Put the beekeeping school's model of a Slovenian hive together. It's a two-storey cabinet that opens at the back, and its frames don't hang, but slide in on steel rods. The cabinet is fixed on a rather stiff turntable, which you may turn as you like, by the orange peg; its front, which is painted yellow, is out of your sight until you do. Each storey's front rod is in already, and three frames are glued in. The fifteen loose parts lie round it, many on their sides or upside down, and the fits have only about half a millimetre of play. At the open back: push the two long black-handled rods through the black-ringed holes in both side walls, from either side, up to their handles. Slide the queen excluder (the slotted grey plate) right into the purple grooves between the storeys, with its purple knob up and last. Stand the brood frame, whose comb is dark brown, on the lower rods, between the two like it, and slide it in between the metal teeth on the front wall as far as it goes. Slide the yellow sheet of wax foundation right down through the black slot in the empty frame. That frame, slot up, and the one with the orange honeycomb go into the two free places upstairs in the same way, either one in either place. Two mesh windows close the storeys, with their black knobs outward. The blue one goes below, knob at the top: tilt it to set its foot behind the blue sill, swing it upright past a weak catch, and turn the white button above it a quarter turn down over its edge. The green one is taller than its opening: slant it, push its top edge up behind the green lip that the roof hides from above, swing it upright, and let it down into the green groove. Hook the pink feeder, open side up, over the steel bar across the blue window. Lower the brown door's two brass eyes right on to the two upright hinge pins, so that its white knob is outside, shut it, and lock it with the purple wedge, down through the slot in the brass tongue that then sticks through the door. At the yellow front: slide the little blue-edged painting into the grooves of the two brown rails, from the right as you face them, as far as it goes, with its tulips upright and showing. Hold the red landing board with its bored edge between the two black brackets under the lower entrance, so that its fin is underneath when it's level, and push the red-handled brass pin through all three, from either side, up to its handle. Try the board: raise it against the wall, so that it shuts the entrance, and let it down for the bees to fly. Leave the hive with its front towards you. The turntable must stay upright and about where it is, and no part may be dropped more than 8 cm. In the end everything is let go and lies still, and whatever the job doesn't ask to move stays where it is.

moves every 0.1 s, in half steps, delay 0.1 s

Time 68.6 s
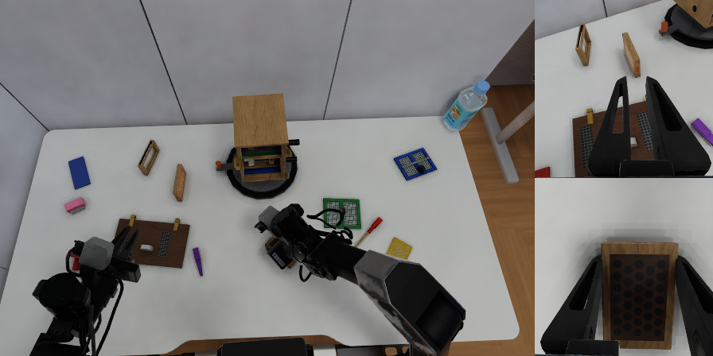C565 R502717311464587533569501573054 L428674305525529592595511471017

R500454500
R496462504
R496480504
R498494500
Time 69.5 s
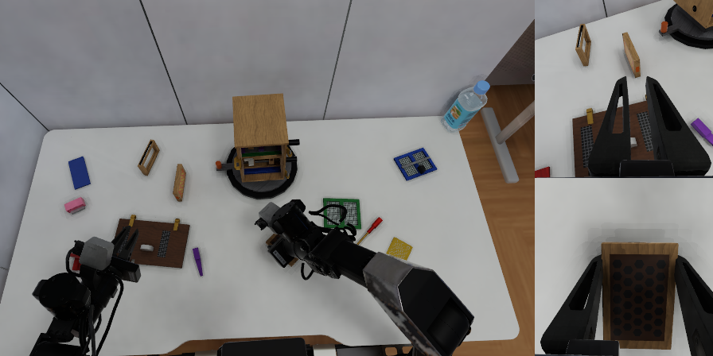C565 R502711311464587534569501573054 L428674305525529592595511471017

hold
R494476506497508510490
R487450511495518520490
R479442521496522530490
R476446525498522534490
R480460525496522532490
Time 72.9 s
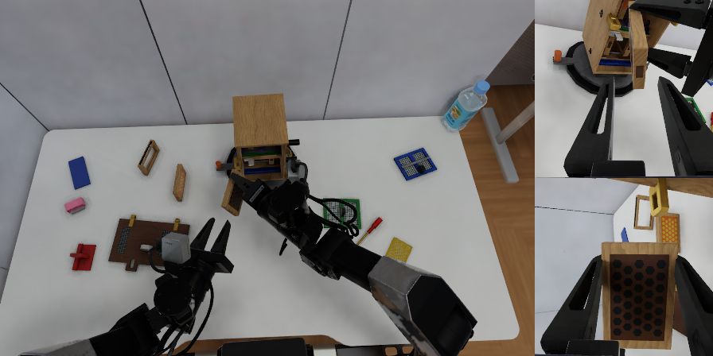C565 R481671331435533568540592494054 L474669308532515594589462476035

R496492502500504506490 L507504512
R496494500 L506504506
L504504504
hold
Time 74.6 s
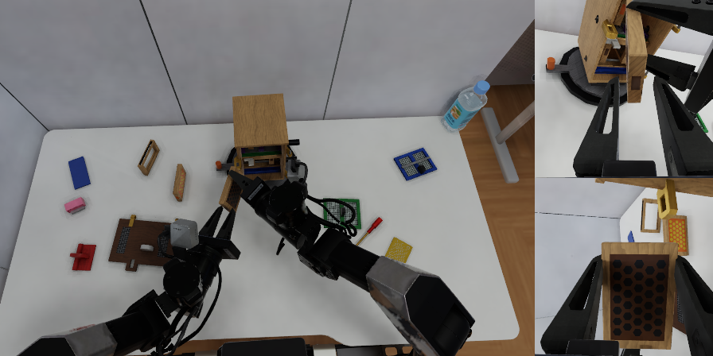C565 R480669332435531569537593493054 L476670314532514594589462475028

L505504514
L503504514
L501504508500500502472
L500502504500498500472
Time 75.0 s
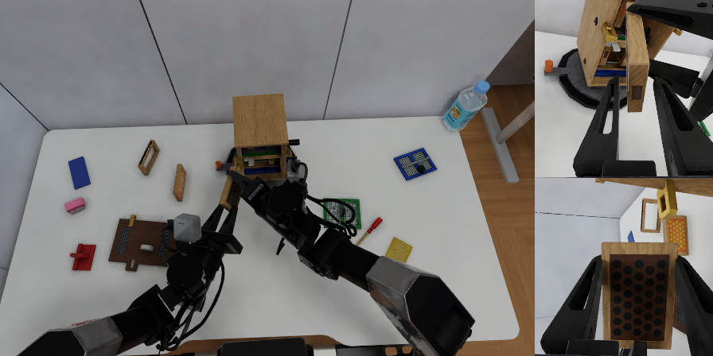C565 R480669332435531569537593493054 L477670317532514594589463475014

L500500502500500500487
L502500500500500500489
L500500502500500500489
L500500500500500500489
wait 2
R500500500500500500514
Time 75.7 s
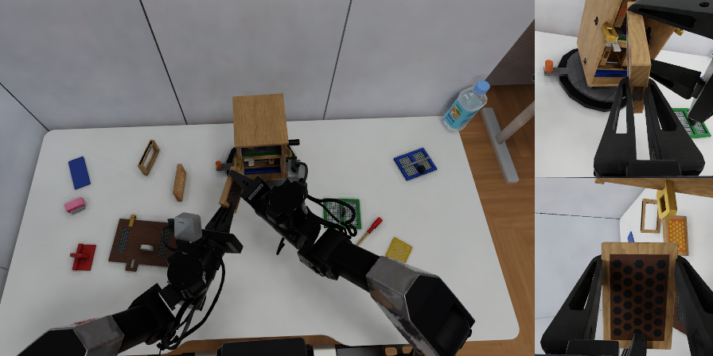C565 R480669332435531569537593493054 L477670317532514594589462475012

R500500500500500498514
R500502500500500498512
hold
hold
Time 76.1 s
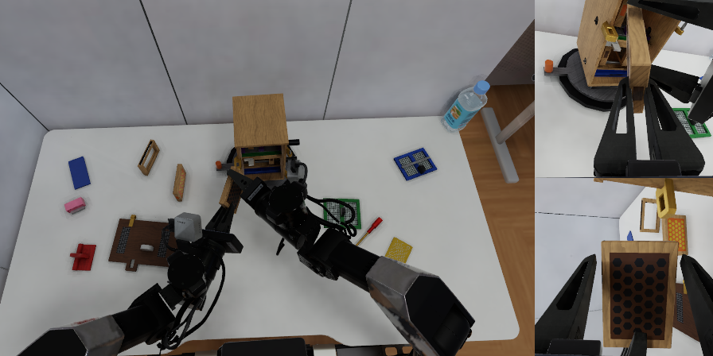C565 R480669331435532569537593493066 L477670317532514594589463475012

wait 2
R517496481
R534490464
R555482457502502496500
R566480464507504492500
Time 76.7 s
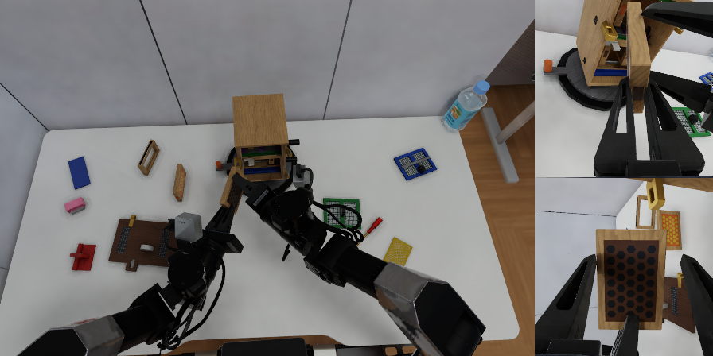C565 R485669326436533570539592493066 L477670317532514594589463475012

R548488477504504494500
R553500485505506490500 L516504505499494510490
R565510488507508484500 L531508510499486520490
R575512487509508483500 L548514507497488522490
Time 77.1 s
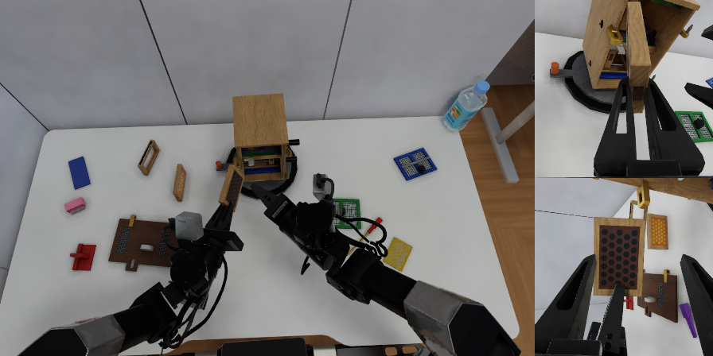C565 R498668322442535574547588496066 L479670318524516596593469482012

R575504485511508485500 L550530509495490522490
R577506487509510485500 L545538513494488524490
R575506487509510485500 L543542513494486524490
R577506485509510485500 L543558513495486522490
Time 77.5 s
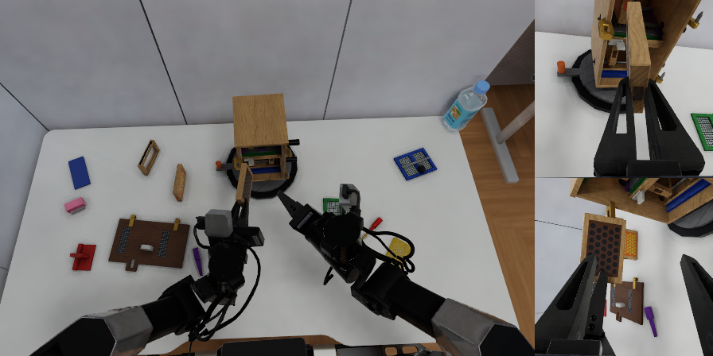C565 R510670320449536578556583499066 L485674320512520597598480492012

R577506485509508483500 L541572515497486522490
R575504487511508485500 L537580514495488522490
R577506485511510485500 L535580516495490520490
R579508485509510483500 L533576518495490520490
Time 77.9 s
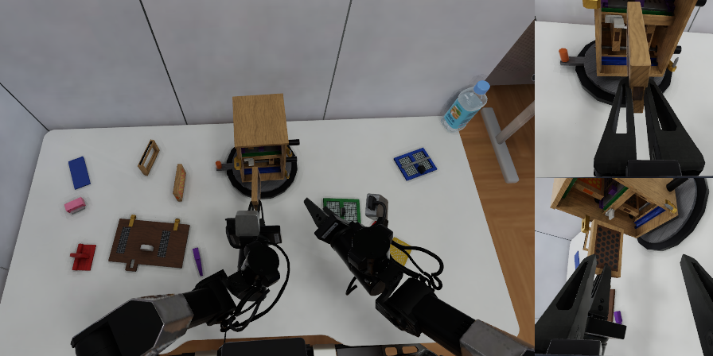C565 R524671317458536583566575502066 L491685323500523597600492502012

R575506485509510485500 L529572520495490520490
R575506485509510485500 L518550525497494514490
R575508485509508485500 L508528531498498506490
R571506487509508487500 L500512532
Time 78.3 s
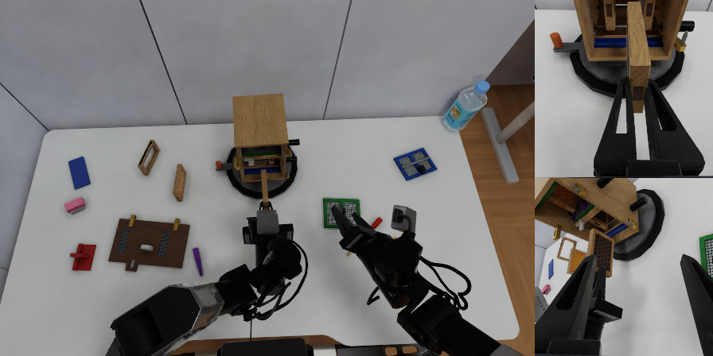C565 R539673314466535587575566502066 L495695328493524597600500507012

R547504491507508492500 L494502524
R539502492506506494500 L497502510
R537502492507504492500 L502502504
R537504492505506492500 L502504502
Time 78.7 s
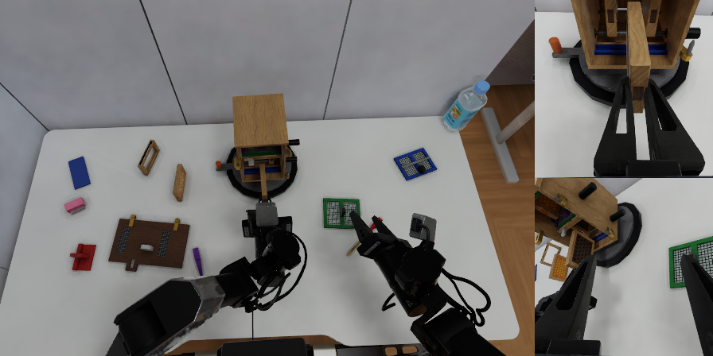C565 R547674312472533590579561502066 L494694331493524597600499508012

R530500494504504494500
R524500496
R520500497502504496500
R518500497502504496500
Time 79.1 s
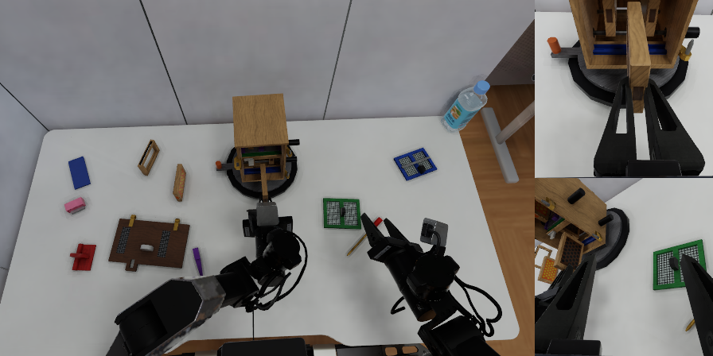C565 R552674311474532591581559502066 L495695331493524597600500508012

R516502495502502496500
R518502495502502496500
R516502497
R510500499
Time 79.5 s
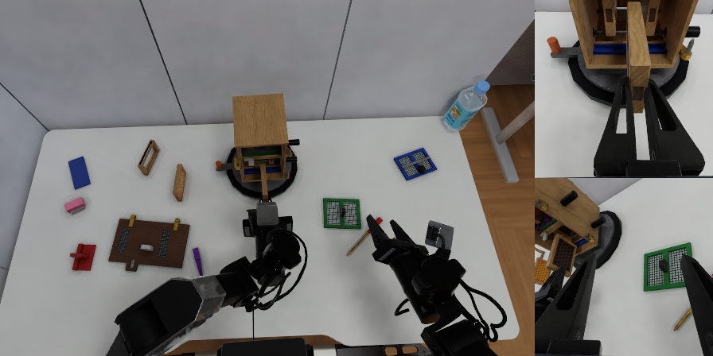C565 R555675311476532592582557502066 L495695331493524597600500507012

R506500500
hold
hold
hold
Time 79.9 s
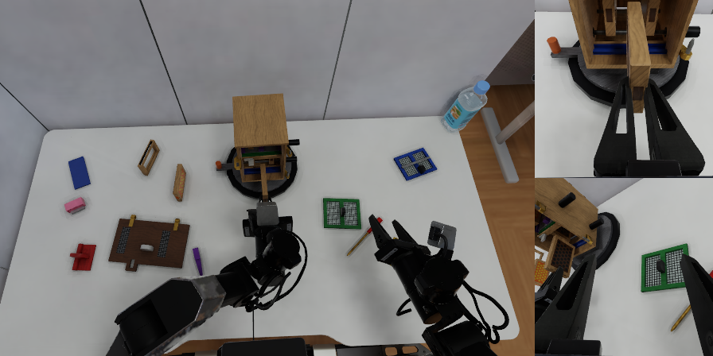C565 R555675311477532592582557502066 L495695331493524597600500507012

hold
L500498504
L499498510
L497500514
L497500516
L499500512
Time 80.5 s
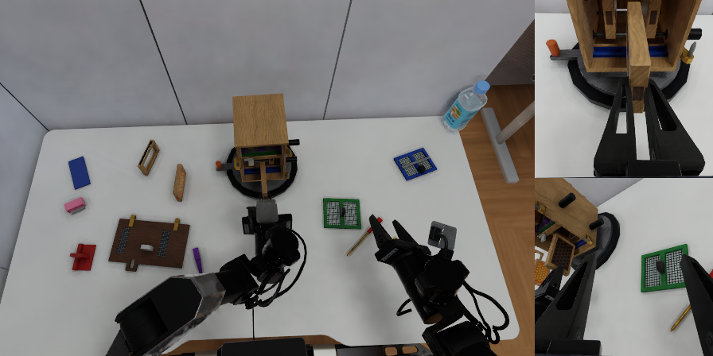C565 R555675311477532592582557502066 L494695333493524597600500507012

L499498510
L499498508
L499496510
L499494510
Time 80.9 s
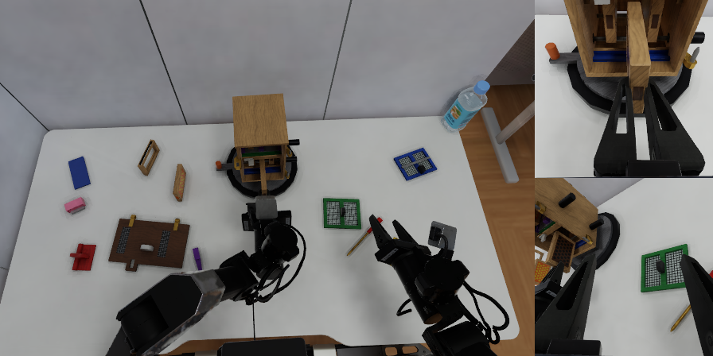C565 R555675311476532592582557502066 L494695335493524597600500507012

L499496512
L499498512502500500490
L499500512
L501502512504500500490
